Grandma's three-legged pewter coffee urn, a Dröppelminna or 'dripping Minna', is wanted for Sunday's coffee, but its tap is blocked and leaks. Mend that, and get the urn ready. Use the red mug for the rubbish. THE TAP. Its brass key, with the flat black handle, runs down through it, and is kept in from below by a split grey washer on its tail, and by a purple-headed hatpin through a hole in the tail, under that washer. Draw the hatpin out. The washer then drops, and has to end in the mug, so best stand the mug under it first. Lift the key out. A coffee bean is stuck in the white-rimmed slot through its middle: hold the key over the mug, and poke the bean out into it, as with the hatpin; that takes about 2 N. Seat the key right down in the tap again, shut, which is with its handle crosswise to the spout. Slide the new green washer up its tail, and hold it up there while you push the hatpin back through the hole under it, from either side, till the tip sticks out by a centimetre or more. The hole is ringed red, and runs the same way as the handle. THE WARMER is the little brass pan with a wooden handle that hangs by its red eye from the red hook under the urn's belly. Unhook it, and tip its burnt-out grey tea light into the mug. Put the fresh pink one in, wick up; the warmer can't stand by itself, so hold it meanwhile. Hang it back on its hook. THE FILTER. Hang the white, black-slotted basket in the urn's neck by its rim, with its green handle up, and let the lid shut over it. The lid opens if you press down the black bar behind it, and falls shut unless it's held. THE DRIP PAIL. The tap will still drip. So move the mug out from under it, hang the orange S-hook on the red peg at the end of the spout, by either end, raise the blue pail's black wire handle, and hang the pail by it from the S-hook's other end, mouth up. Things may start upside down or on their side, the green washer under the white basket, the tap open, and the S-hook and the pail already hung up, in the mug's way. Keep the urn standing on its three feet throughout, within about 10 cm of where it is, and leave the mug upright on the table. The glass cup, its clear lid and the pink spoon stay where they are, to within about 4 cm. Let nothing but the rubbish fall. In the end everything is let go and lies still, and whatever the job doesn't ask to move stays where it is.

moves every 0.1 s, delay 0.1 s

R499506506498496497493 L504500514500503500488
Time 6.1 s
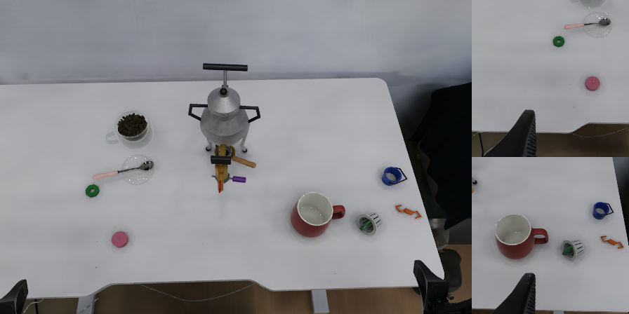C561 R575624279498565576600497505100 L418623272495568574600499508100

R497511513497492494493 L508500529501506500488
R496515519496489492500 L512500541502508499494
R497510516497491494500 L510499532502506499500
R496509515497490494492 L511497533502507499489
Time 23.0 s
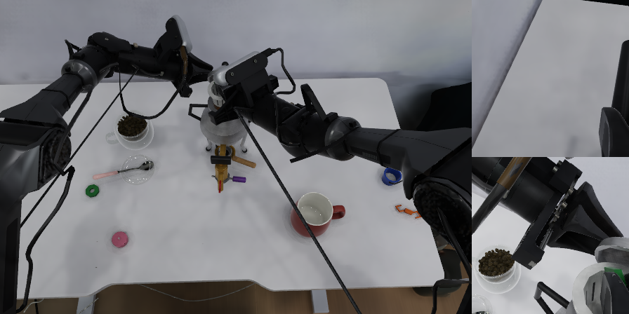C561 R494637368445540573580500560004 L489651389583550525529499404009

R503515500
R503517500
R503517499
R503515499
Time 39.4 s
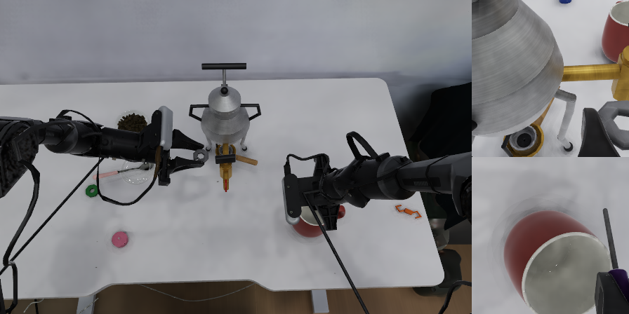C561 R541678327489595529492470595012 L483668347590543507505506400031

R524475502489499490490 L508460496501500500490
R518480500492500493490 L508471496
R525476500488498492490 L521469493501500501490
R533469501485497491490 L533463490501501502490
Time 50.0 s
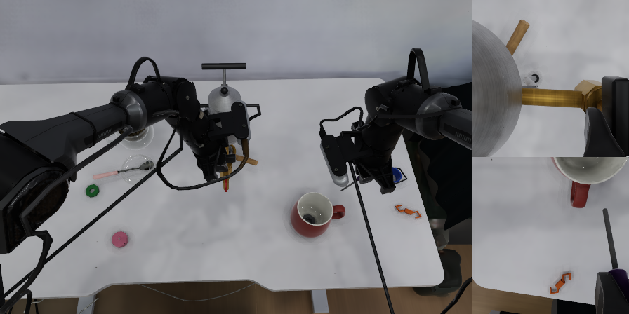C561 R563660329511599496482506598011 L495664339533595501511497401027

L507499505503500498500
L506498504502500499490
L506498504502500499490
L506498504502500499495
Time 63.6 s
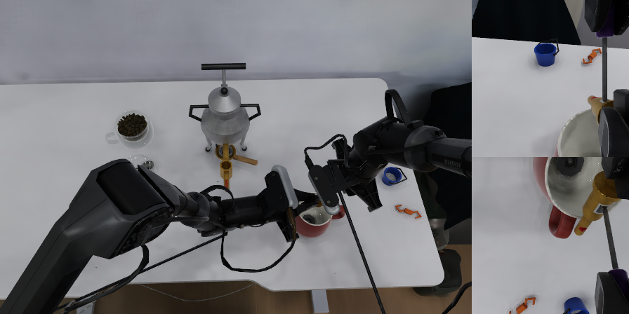C561 R557669328506599514463489592011 L543677324593529524525501403010

R508488501
R509487503 L499503501
R510484505 L490526501497498509490
R512488505 L485540501495497512490
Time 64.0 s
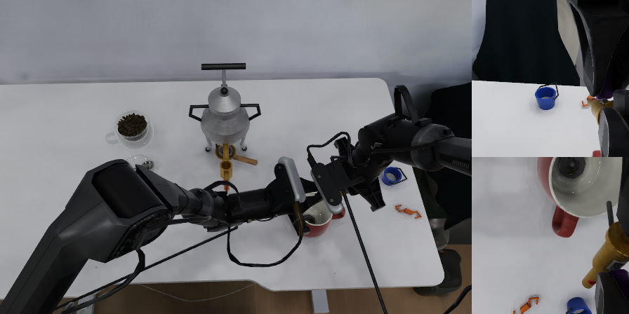C561 R557667327504599512463490592011 L548666325596516524523504403010

R511490505 L485540500495498512490
R511490505 L486539501494497512490
R511490505 L486537501495497511490
R510490506 L487535501495498511490
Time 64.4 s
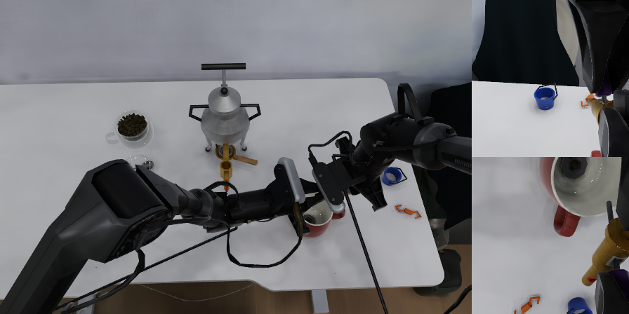C561 R558667327503599511463491592011 L547666324596516524523504403010

R509490506 L490531502496498510490
R506491506503500499490 L493524502497498508490
R502492504 L496516501498499505490
R500495502 L498509501499500503490
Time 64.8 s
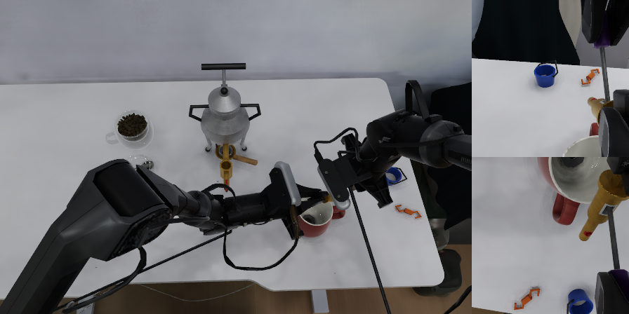C561 R560665329505599513464490593011 L545672324594524524525502403010

R498498500 L499504501
R499501498 L500497502
R499501498 L501494503
R500501498 L501494503
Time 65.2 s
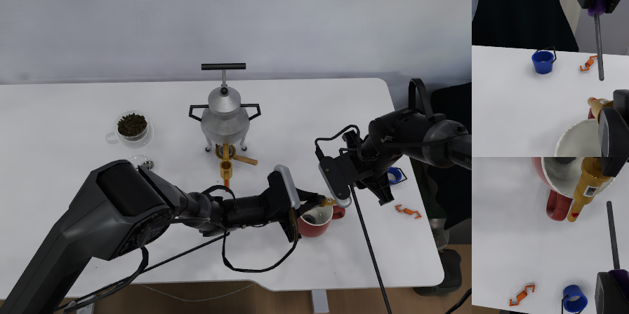C561 R560664329504599514464488592011 L544676324593527524524502403010

R500501498 L501494502
R500501498 L502495501
L502495501
L502495501
L501495501
L501496501
L501497500
L501498500
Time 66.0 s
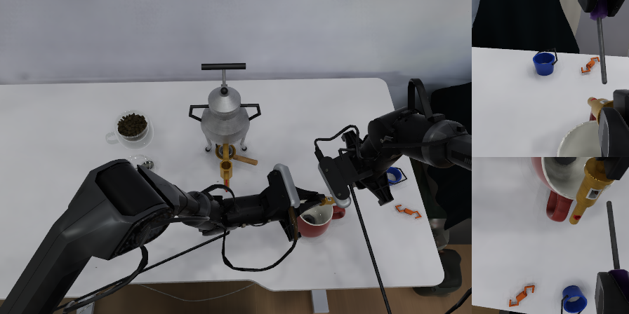C561 R560664329504599514463488592011 L544675324593527524524502403010

hold
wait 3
R502503499498503497490
R503505498497507494490
R505507498496510492490
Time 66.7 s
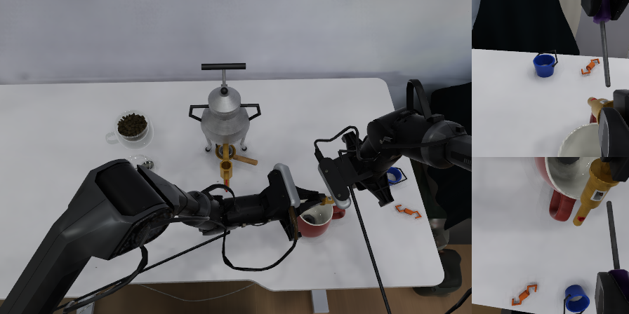C561 R561664328506599513464490593011 L544675324593526524524502403010

R502508500497508494490
R500507502498505497490
R498506502
R497505503
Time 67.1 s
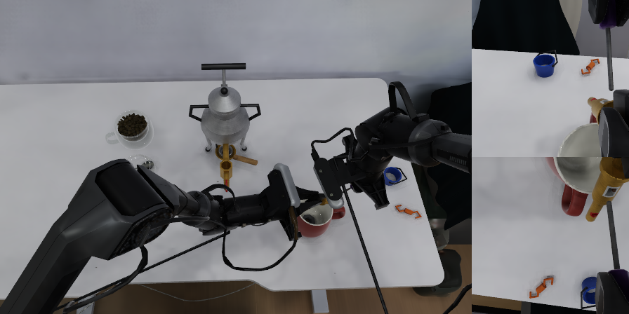C561 R561666327513599510471494596011 L544675324593526524524502403010

R498504503
R498503503
R499502504
R499502503
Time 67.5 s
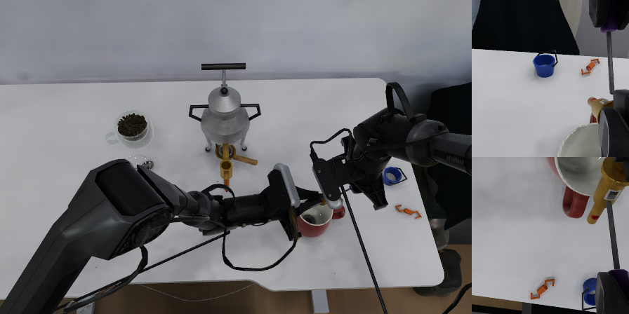C561 R561666327513599509471495596011 L544675324593526524524502403010

R499502503
R499502503
R500502502
hold
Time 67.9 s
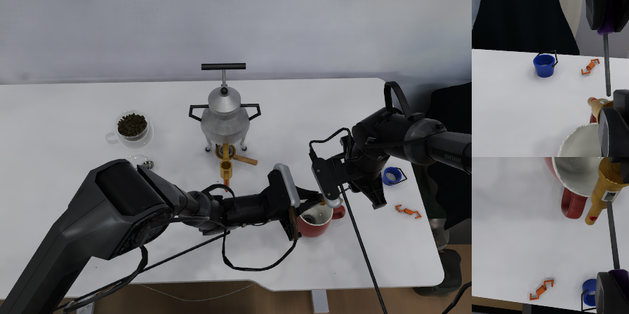C561 R561667328513599509471495596011 L544675324593526524524502403010

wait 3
R499500501
R499501500501500501490
R499502500
R498503500
R498503498
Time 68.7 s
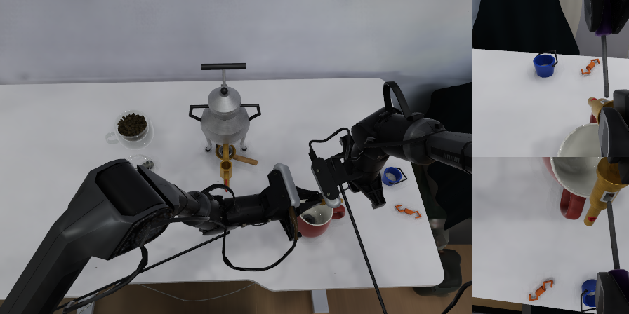C561 R561667328513599509472495596011 L544675324593526524524502403010

R498504497
R498504497
R498504497
R498503497
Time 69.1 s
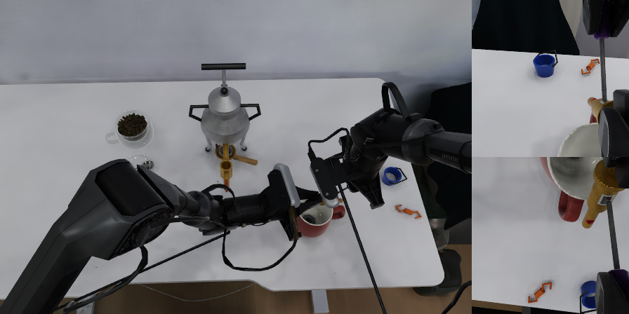C561 R560667328513599510472494596011 L544675324593526524524502403010

R499503497
R499503497
R499502497
R499502497
R499501498
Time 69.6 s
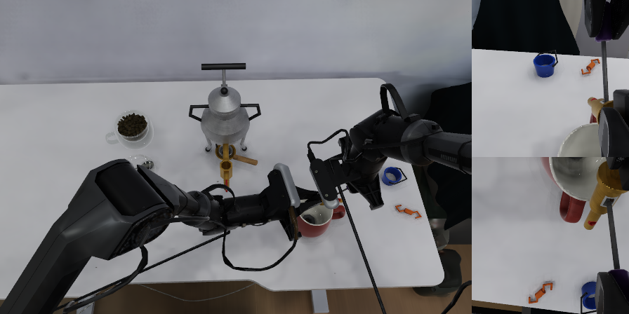C561 R560668328513599510472495596011 L544675324593526524524502403010

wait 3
R499501501
R499501501500501500490
R498502501
R497502501
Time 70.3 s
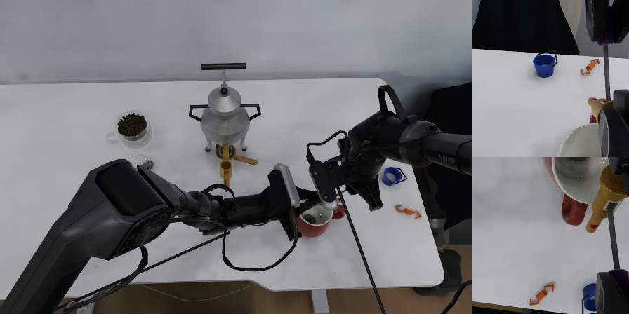C561 R560668328513599509472495596011 L544675324593526524524502403010

R497503501
R497503501
R497503501
R497503501
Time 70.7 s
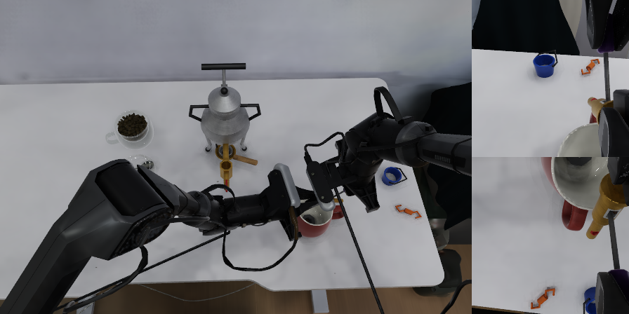C561 R559670327513599509473495596011 L544675324593526524524502403010

R498502501
hold
hold
hold
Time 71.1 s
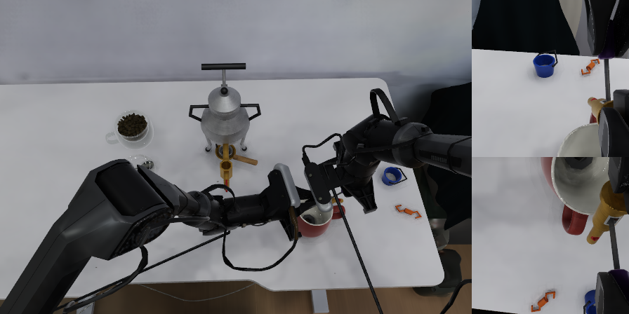C561 R558670327513599509473495596011 L544675324593526524524502403010

hold
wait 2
R499501501
R498502501
R497503501
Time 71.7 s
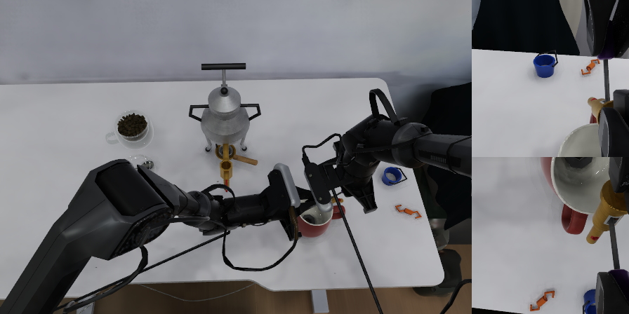C561 R558670327513599509472495596011 L544675324593526524524502403010

R496504501
R497502501
R498501501
hold
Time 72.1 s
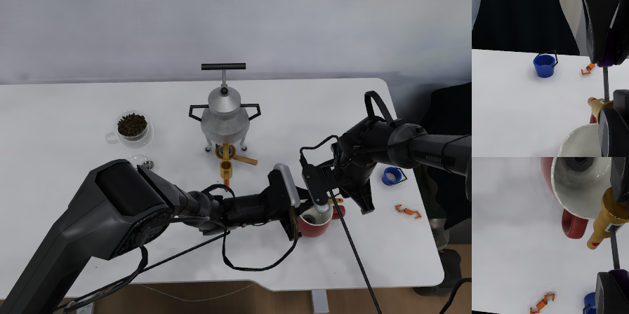C561 R557672327514599509472495596011 L544675324593526524524502403010

hold
R503494501500501501490
R507489502
R514482503
R519474505
R523469505
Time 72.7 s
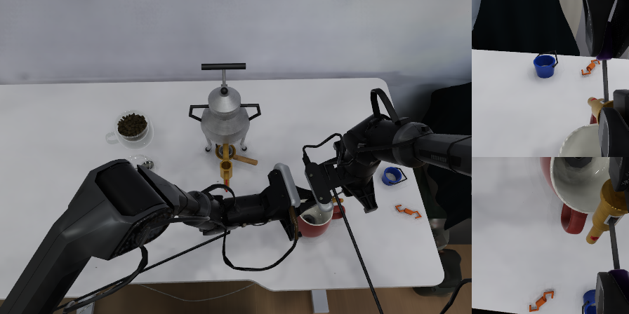C561 R559670328513599509472495596011 L544674324594526524524502403010

R524468505
R517477503
R508486500
R503492498 L496491502500496507490
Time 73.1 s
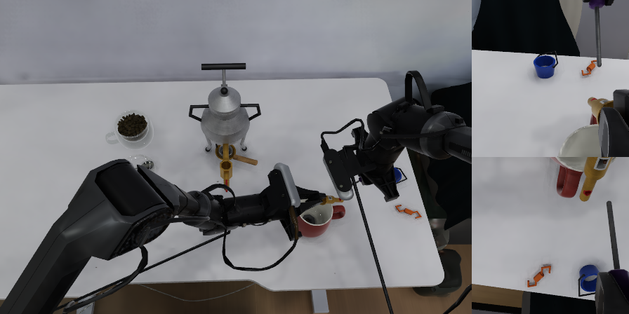C561 R565663330513599510472494596011 L544674324594526524524502403010

R501493499 L492481504500492513490
R501493499 L487478505499489518490
R501493499 L483480505499488521490
R501495499 L478485505498488523490
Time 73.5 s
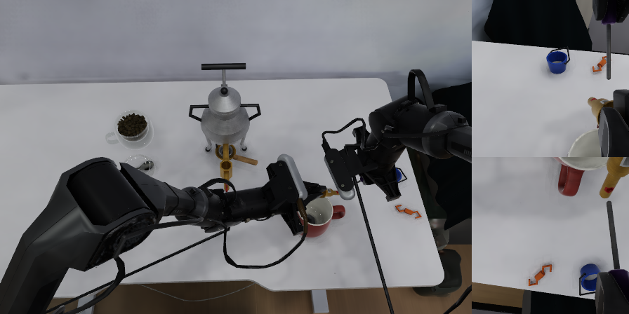C561 R566662330513599509472494596011 L542666326588536531532505405010

R501497500 L475488504497488524490
L471488505496490524490
L468486506495491525490
L465484508493493524490
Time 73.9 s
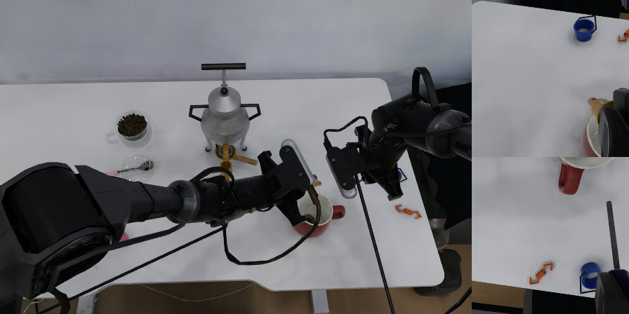C561 R566661330513599509473495596011 L535659328572557540541512410010

L464481510492496522490
L471486508493498516490
L470488510491500514490
L466487513490500514490
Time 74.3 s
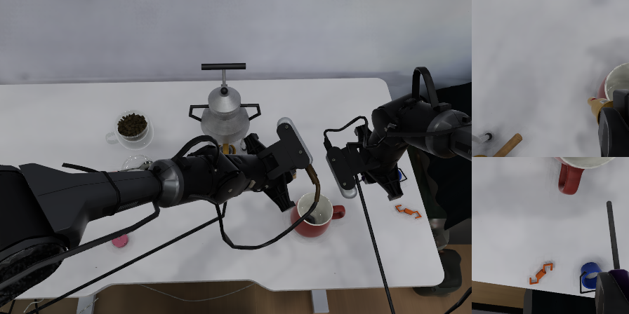C561 R566661330513599509473495596011 L526652331557573539543515411010

L466487512490501514490
L464486512490502513490
L461487513489503512490
L460488512488504512490
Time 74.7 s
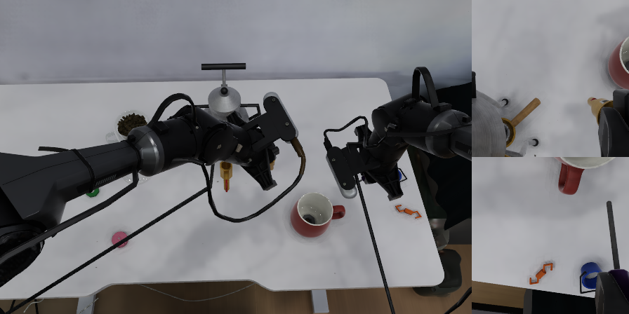C561 R566661330513599509473495596011 L515646336547583531540511409010

L472493506491503509490
L474497504492503508490
L476499503492503507490
L476500503491503507490
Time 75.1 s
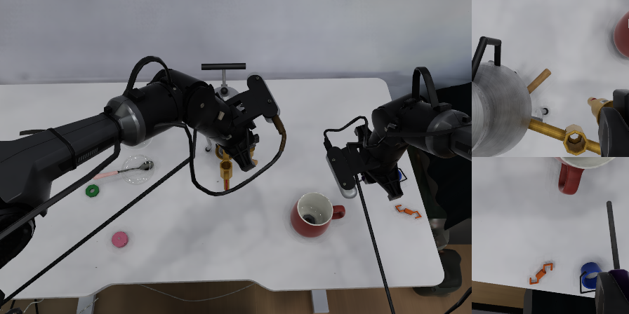C561 R566661330513599509473495596011 L507643339541588523537507407010

L477501503492502506490
L480504502492502506490
L484506500493502505490
L486507498493502505490
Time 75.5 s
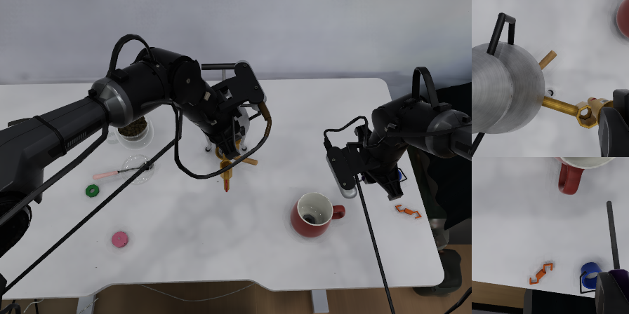C561 R566661330513599509473495596011 L500640342537591518536504407010

L487507498494502504490
L490507498494502504490
L493510497495501503490
L495513496496501502490
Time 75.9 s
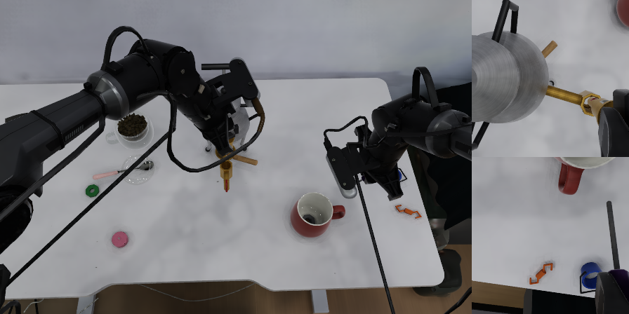C561 R566661330513599509473495596011 L498640342535592515535502406010

L496513496496501502490
L496512496496501502490
L496511497496500502490
L496510497496500502490
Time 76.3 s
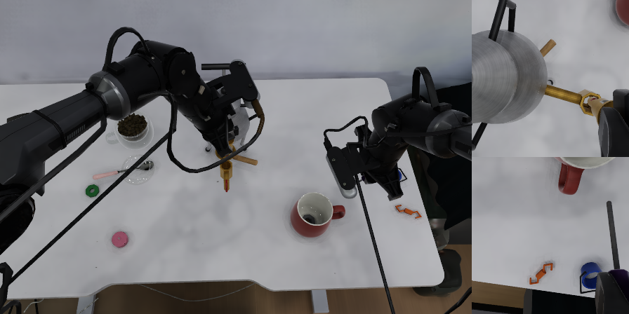C561 R566661330513599509473495596011 L498641342535592514534502406010

L496509497496500502490
L496509497497500502490
L496507497497500502490
L497504497
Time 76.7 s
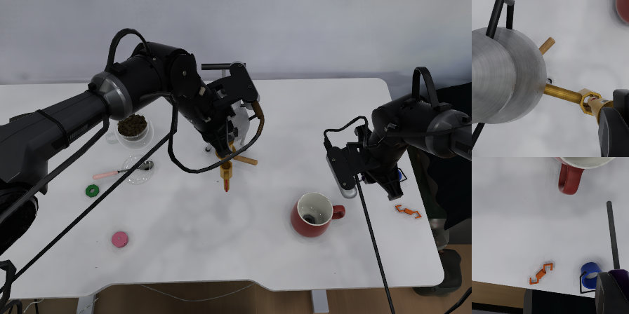C561 R566661330513599509473495596011 L497642342535593514534501406010

L498503497
L499501498
hold
hold
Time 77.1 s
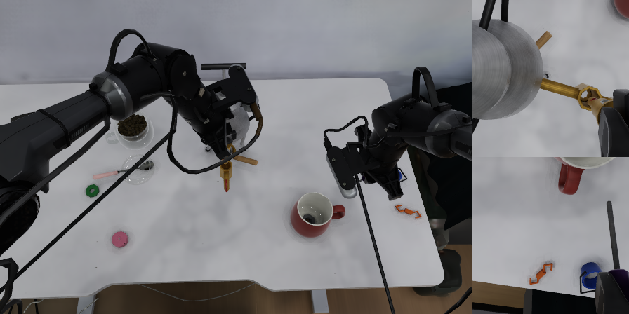C561 R566661330513599509473495596011 L497644341533594511534499406010

hold
L500502500
L500504500500501499490
L501509500500507499490
L501514500501514500490
L501518500501518500490
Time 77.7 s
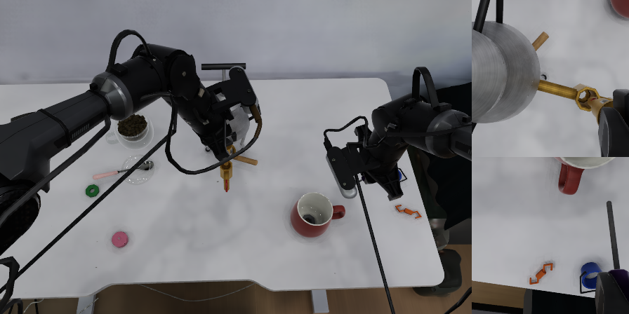C561 R566661330513599509473495596011 L497645341534593509530499405010

L501518501501520500490
L501517501501520500490
L501515500501520500490
L501513500501514500490
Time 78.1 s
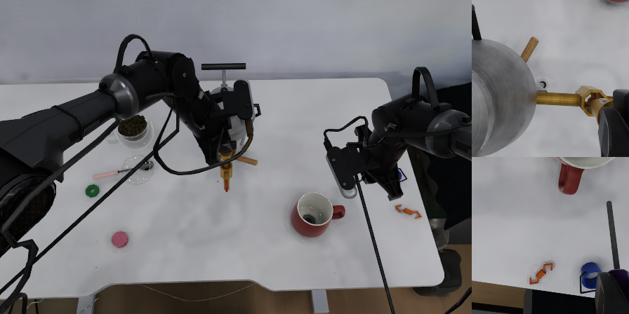C561 R566661330513599509473495596011 L497651341536593502509499400010

L501513500500508500490
L501514500
L501515501
L501516501
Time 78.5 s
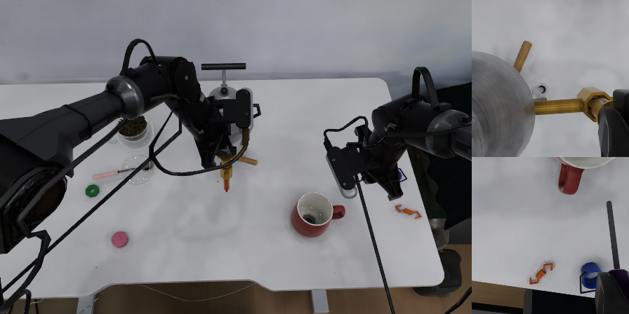C561 R566661330513599509473495596011 L497656341535593498499498400010

L500516501
L500514500
L500509501
L500508500
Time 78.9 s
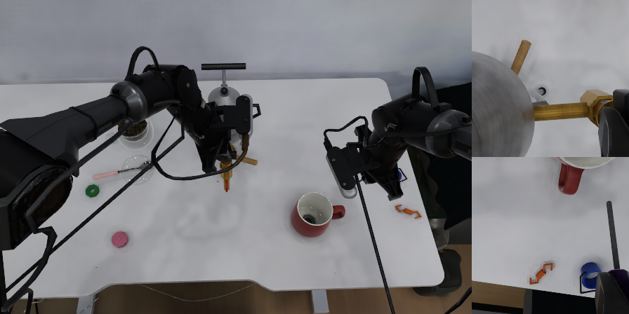C561 R566661330513599509473495596011 L497660341536593498499498400010

L500509500
L500509500
L500509501
L500508501
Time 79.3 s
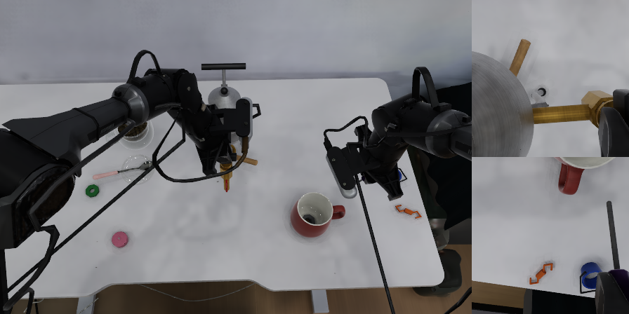C561 R566661330513599509473495596011 L497662341536593498499498400010

L500507500
L500506500
L500504500
L500503500
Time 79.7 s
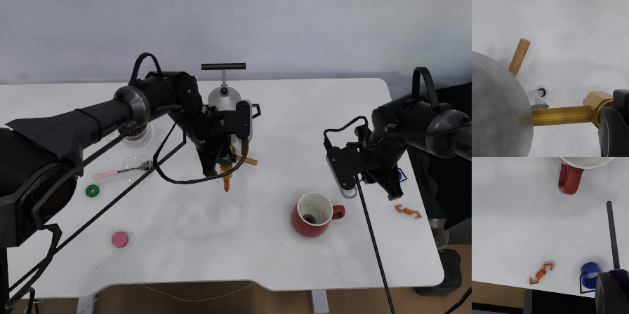C561 R566661330513599509473495596011 L497663341536593498499498400010

L500503500
L500502500
L500502500
hold
hold
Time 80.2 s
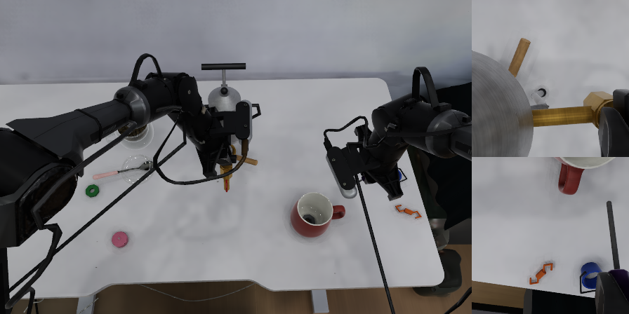C561 R566661330513599509473495596011 L497664341536593498499499400010

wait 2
L500500500500500500518
L500500500500500500518
L500500500500500500513
hold
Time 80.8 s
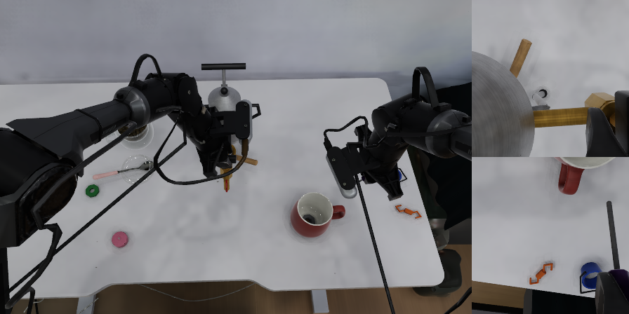C561 R566661330513599509473495596011 L497664341536593499499499400026

L493484499
L486468499
L475477497505494502500
L465493495509488504500
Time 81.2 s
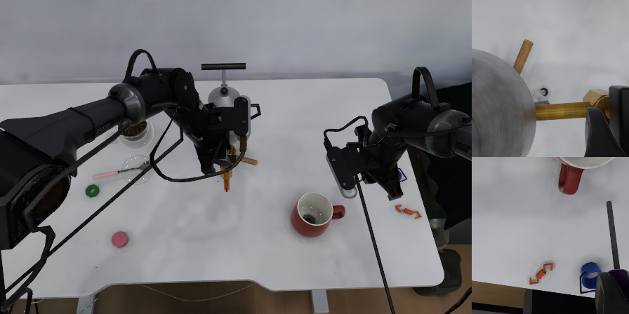C561 R566661330513599509473495596011 L495659341537593500500500400027

L461513495512483505506
L463523497514482505506
L474517500511487503500
L476516501511488501500
